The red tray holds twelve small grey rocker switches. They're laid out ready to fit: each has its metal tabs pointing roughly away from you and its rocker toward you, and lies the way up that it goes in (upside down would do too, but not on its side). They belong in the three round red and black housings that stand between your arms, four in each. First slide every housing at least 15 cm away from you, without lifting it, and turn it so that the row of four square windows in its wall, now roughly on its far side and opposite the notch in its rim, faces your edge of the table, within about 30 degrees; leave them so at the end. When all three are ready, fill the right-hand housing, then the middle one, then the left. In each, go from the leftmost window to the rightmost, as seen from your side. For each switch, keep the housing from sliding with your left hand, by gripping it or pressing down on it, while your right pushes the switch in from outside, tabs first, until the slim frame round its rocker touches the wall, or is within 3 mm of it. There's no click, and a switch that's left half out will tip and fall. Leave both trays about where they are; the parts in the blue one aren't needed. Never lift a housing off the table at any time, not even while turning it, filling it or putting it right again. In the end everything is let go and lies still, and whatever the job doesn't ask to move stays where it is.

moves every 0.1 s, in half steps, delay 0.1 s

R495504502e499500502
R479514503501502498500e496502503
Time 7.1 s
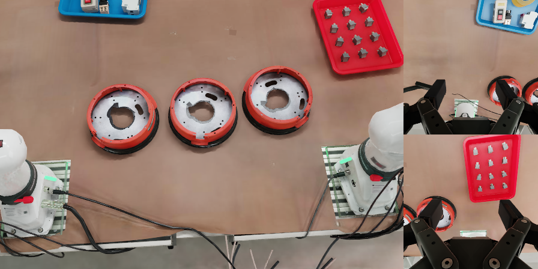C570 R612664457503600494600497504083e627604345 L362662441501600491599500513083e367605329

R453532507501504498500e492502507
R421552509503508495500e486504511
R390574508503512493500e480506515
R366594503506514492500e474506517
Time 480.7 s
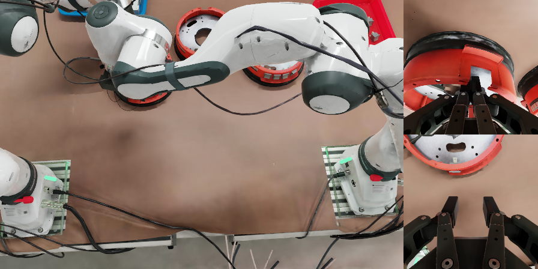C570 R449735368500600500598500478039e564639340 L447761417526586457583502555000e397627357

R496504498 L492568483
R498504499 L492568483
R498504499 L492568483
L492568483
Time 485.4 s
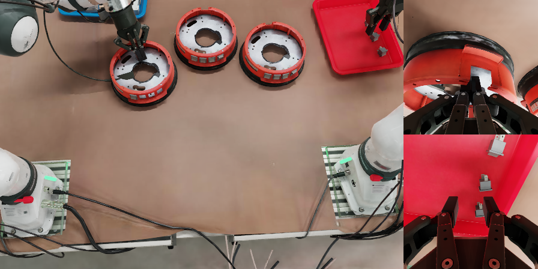C570 R658753438507599486593498536039e630609358 L447761417526586457583502555000e397627357

R558504414503486504500e534476441 L492568483
R539500432505488503500e526480448 L492568483
R523498451505490503500e519482454 L492568483
R511494468506492501500e513486462 L492568483
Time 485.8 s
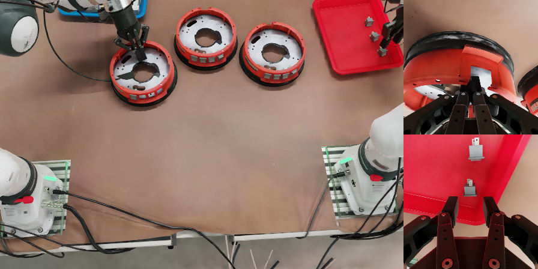C570 R666755428505599485592502540039e633608354 L447761417526586457583502555000e397627357

R502492481505494498500 L492568483
R500492487505494498500 L492568483
R497492488505494498500 L492568483
R497494488505494498500 L492568483
R497494488505496498500 L492568483
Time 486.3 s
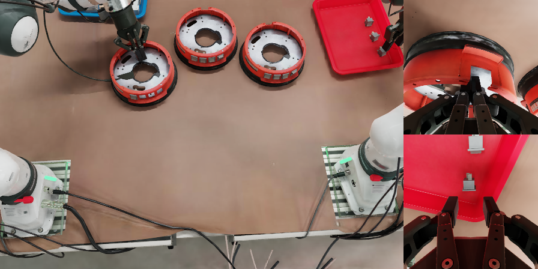C570 R667755427504599486591502541039e634607353 L447761417526586457583502555000e397627357

R496494489505496498500 L492568483
R495494491 L492568483
R498494495 L492568483
R498496499 L492568483
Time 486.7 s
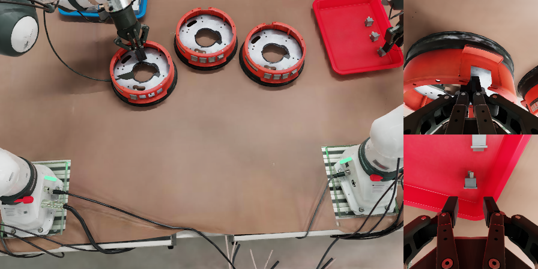C570 R666754425505599488590501544039e635606351 L447761417526586457583502555000e397627357

L492568483
R503502504 L492568483
R503504504 L492568483
R503504504 L492568483
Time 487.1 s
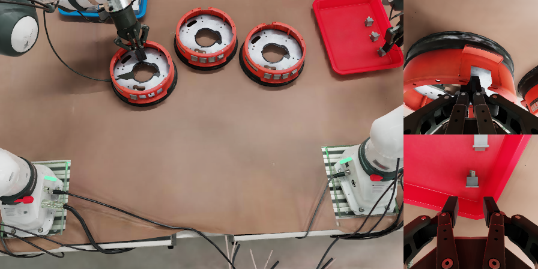C570 R666754425505599489590500543039e635606349 L447761417526586457583502555000e397627357

R504504502 L492568483
R505504503 L492568483
R505504503 L492568483
R505504503 L492568483
R505504503 L492568483
R505504503 L492568483
R505504503 L492568483
R504504502 L492568483
R503502504 L492568483
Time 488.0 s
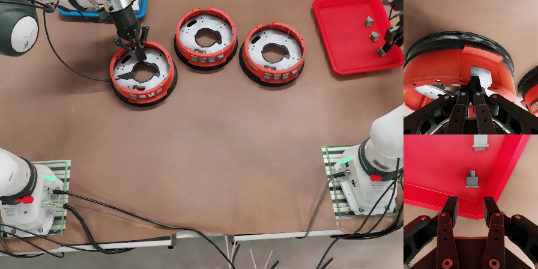C570 R666754425505599488590500543039e635606350 L447761417526586457583502555000e397627357

R503502504 L492568483
R503500504 L492568483
L492568483
L492568483
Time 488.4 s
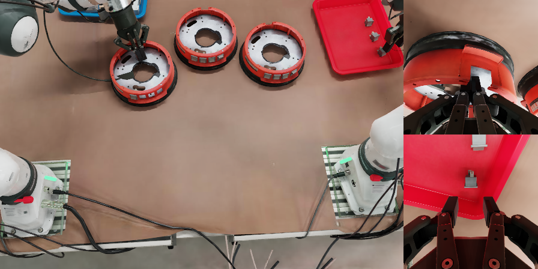C570 R667754426506599488590500543039e635606350 L447761417526586457583502555000e397627357

L492568483
L492568483
L492568483
R498514499 L492568483
R498528499 L492568483
R498540499500500500495 L492568483
R496546498499500502495 L492568483
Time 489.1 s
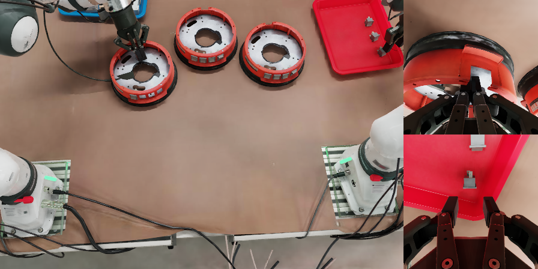C570 R667756426507599488590499543038e634607352 L447761417526586457583502555000e397627357

R492542498501500503495 L492568483
R489538499 L492568483
R488530501502502505500 L492568483
R487526499501502507500 L492568483
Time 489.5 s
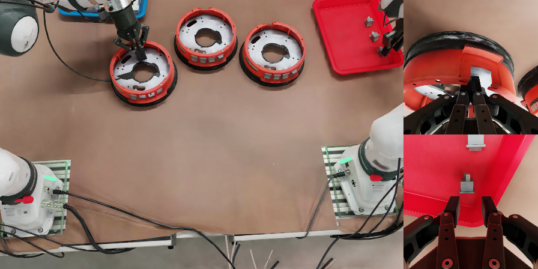C570 R668762426509599487590497543034e633609357 L447761417526586457583502555000e397627357

R487522499501500507500 L492568483
R489520499501500507500 L492568483
R490520502503500508500 L492568483
R490520502503500508500 L492568483
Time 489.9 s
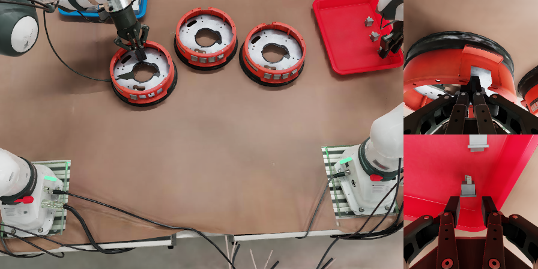C570 R668764425508599487590498543034e632610359 L447761417526586457583502555000e397627357

R490516502501500507500 L492568483
R491510500502502505500 L492568483
R493506501502502505500 L492568483
R492504503502502505500 L492568483
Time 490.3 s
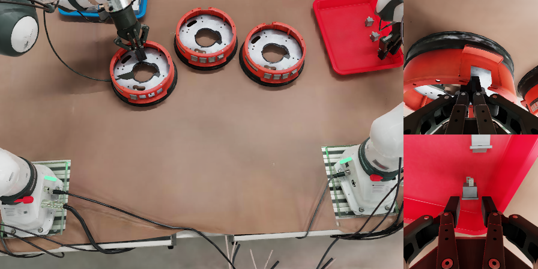C570 R667765425508599487590498543034e632610360 L447761417526586457583502555000e397627357

R492504503502502505500 L492568483
R492504503502502505500 L492568483
R495504502 L492568483
R497504501 L492568483
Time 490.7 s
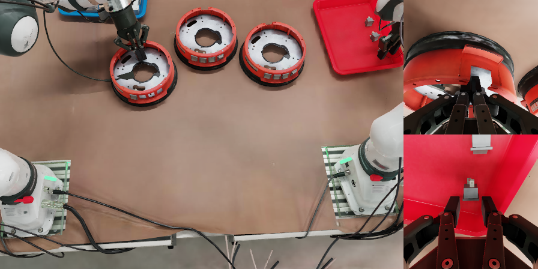C570 R667766425507599488591499542034e632610360 L447761417526586457583502555000e397627357

L492568483
R499500502 L492568483
L492568483
L492568483
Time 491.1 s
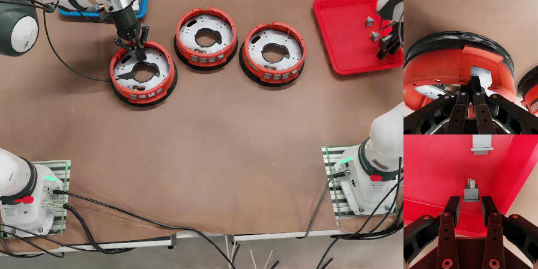C570 R667766426506599488591500542034e632610361 L447761417526586457583502555000e397627357

L492568483
L492568483
L492568483
L492568483
L492568483
L492568483
L492568483
R500500500500500500467 L492568483
R500500500500500500467 L492568483
R500500500500500500468 L492568483
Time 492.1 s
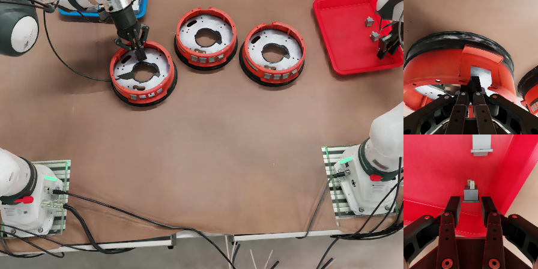C570 R667766426506599488591500542024e632610361 L447761417526586457583502555000e397627357

R501500498500500500476 L492568483
R501500498500500500476 L492568483
R501500498500500500476 L492568483
L492568483
L492568483
L492568483
L492568483
L492568483
L492568483
R501500498500500500514 L492568483
R501500498500500500509 L492568483
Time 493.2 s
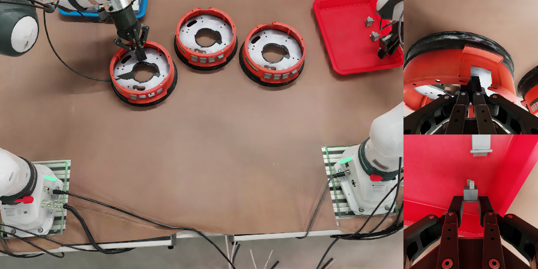C570 R667766426506599488591500543024e632610361 L447761417526586457583502555000e397627357

R501500498500500500509 L492568483
L492568483
L492568483
L492568483
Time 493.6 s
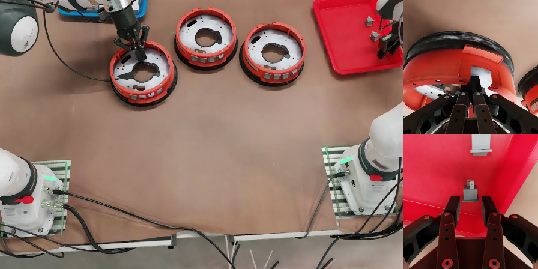C570 R667766426506599488591500542033e632610361 L447761417526586457583502555000e397627357

L492568483
L492568483
L492568483
L492568483
L492568483
L492568483
L492568483
R501500498 L492568483
L492568483
L492568483
L492568483
L492568483
L492568483
L492568483
L492568483
L492568483
R500500500500500500467 L492568483
R500500500500500500467 L492568483
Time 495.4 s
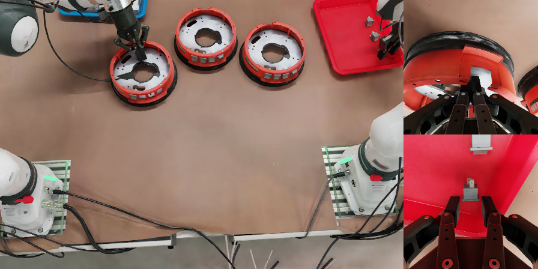C570 R667766425506599488591500542032e632610361 L447761417526586457583502555000e397627357

R500500500500500500468 L492568483
R500500500500500500476 L492568483
R500500500500500500476 L492568483
R500500500500500500476 L492568483
L492568483
L492568483
L492568483
L492568483
L492568483
L492568483
R500484500 L492568483
R500468500 L492568483
R500446500 L492568483
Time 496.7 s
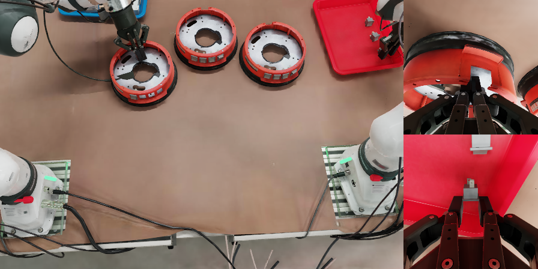C570 R667766425506599488591500542024e632610360 L447761417526586457583502555000e397627357

R498424499 L492568483
R493400497 L492568483
R487386494 L492568483
R467390487 L492568483
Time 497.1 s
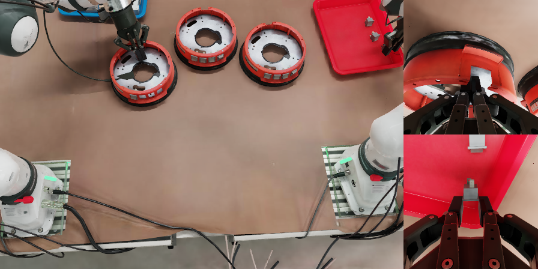C570 R667757426505599489590500543024e634607353 L447761417526586457583502555000e397627357

R449400481500504500490 L492568483
R428430470 L492568483
R412456461 L492568483
R407476454499506497490 L492568483
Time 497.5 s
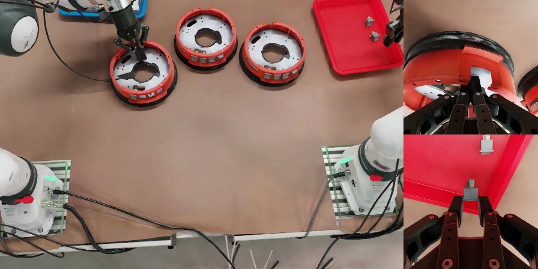C570 R659746425503599490591501542024e636604342 L447761417526586457583502555000e397627357

R405484453499506497490 L492568483
R407486454500506496490 L492568483
R409484457500506496490 L492568483
R411482458503506495490 L492568483
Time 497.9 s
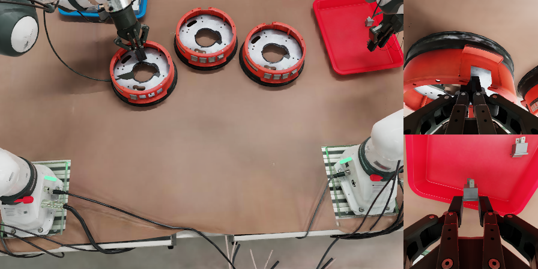C570 R644747419502599489591502540024e636602335 L447761417526586457583502555000e397627357

R412480461503504495490 L492568483
R414480462503504495490 L492568483
R414480462504504495490 L492568483
R413482464504506495490 L492568483
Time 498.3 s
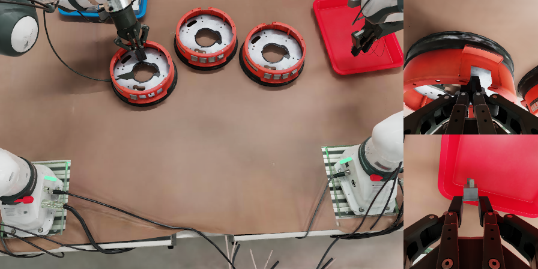C570 R630746415502599489592502539024e636602331 L447761417526586457583502555000e397627357

R413482464504506497490 L492568483
R412482465504506497490 L492568483
R410484466504508497490 L492568483
R406484465503508499490 L492568483
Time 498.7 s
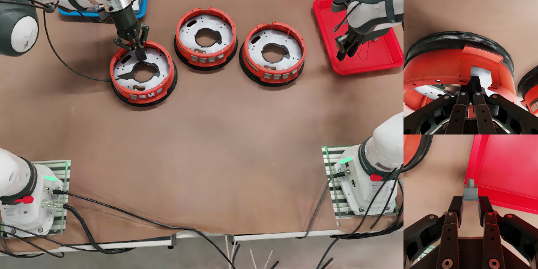C570 R617746410504599490592500538024e635601328 L447761417526586457583502555000e397627357

R402486463504510502490 L492568483
R402486465504510502490 L492568483
R403486466504510502490 L492568483
R403484466504508502490 L492568483
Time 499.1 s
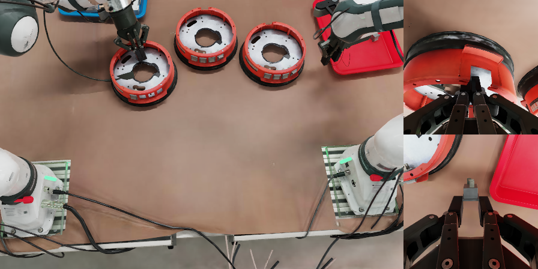C570 R603746405504599490593500536024e634601326 L447761417526586457583502555000e397627357

R402484465504508502490 L492568483
R403486466504508502490 L492568483
R403486466504510502490 L492568483
R403488468504510500490 L492568483
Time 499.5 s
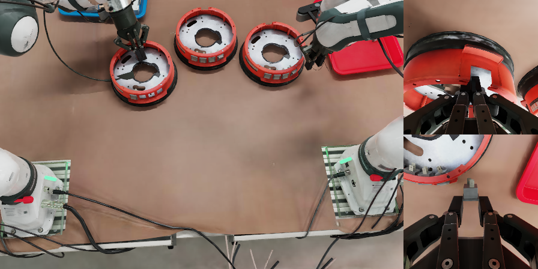C570 R589745400503600491594500535024e632601326 L447761417526586457583502555000e397627357

R402488469504510500490 L492568483
R401490471503508499490 L492568483
R398490472502508501490 L492568483
R397492476500508500490 L492568483
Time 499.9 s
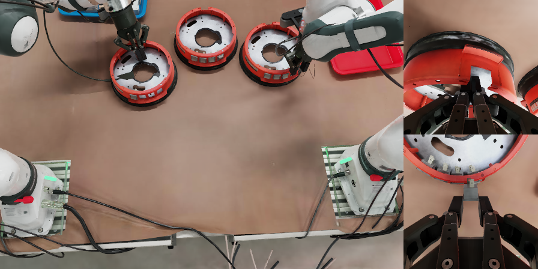C570 R576744395502600493594500533024e630601325 L447761417526586457583502555000e397627357

R396496478500510500490 L492568483
R393502478500510500490 L492568483
R393504478499510497490 L492568483
R390506475499508497490 L492568483
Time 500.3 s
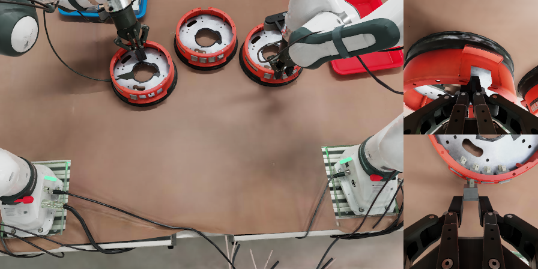C570 R562743391501600495595501531024e627601327 L447761417526586457583502555000e397627357

R388504474499508497490 L492568483
R388504474498508499490 L492568483
R388504474498510499490 L492568483
R388504474498510499490 L492568483
